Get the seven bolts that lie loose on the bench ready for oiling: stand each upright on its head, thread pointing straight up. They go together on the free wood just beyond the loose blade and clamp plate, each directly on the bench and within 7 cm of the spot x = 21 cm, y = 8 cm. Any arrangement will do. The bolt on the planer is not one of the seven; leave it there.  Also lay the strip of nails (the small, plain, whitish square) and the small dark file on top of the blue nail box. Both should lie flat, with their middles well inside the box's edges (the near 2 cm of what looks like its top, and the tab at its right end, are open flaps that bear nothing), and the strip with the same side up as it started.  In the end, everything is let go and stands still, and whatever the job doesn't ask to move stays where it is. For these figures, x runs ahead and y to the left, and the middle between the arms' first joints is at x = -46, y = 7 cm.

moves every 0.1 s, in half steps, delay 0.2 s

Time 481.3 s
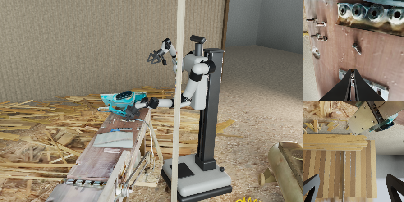C520 R496613786425561474534502406089e566632851 L456694683444581516582557503004e561665716

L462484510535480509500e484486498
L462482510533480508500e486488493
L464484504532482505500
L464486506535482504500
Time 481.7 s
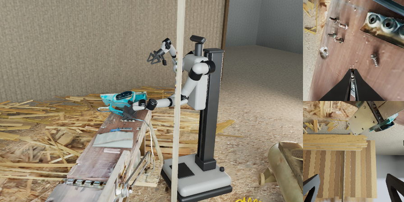C520 R496613786425561474534502406089e566632851 L449693684437573526577556530004e556662718

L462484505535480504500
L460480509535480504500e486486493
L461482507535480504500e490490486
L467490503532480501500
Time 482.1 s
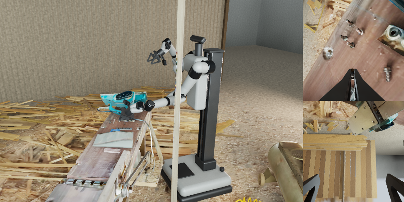C520 R496613786425561474534502406089e566632851 L441692684431564534570544557004e552658717

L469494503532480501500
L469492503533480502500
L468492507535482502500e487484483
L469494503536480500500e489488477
